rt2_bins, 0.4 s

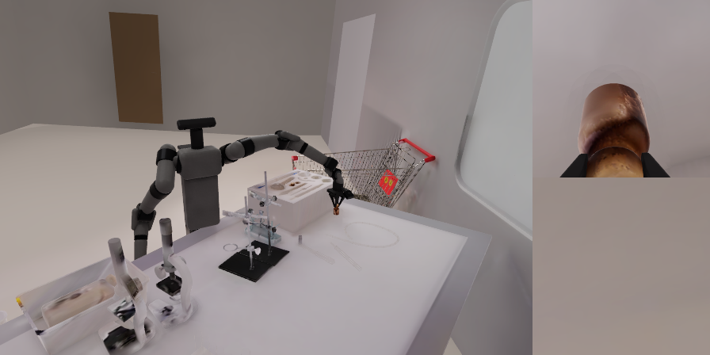R 213 -396 -319, 53 -22 -82, 27 -87 41, 89. L 246 689 82, 1 -1 -100, 1 -100 1, 21. Base. Camera 1619 -439 874, -84 43 -34, 45 89 0

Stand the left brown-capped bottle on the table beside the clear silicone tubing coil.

0 128 128 128 128 128 128 2 125 129 113 129 128 130 219 128 128 128
